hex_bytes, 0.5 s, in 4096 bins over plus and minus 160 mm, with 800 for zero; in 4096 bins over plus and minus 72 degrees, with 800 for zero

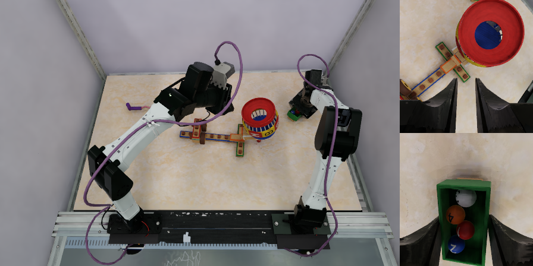R 420 929 644, 25 87 42, 66 16 -74, 56. L 73 668 488, 72 52 45, 65 -29 -71, 22. Camera 959, -3 87 50, 100 4 0

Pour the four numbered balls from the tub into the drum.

6FE8BF81188D7AF7069958048037FA8068017FAC52
